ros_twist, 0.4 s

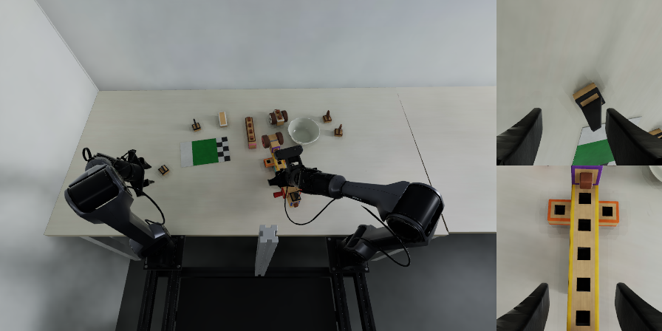R 247 -109 111, 50 14 -85, 27 -96 1, 51. L 258 394 75, 36 -21 -91, 91 27 30, 51. Camera -170 16 934, 48 1 -88, 2 -100 0

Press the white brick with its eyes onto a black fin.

right_twist: {linear: {x: 0.000, y: 0.000, z: 0.000}, angular: {x: 0.00, y: 0.00, z: 0.00}}
right_gripper: {position: 0.051}
left_twist: {linear: {x: 0.043, y: -0.004, z: -0.035}, angular: {x: -0.92, y: 0.06, z: 0.65}}
left_gripper: {position: 0.050}
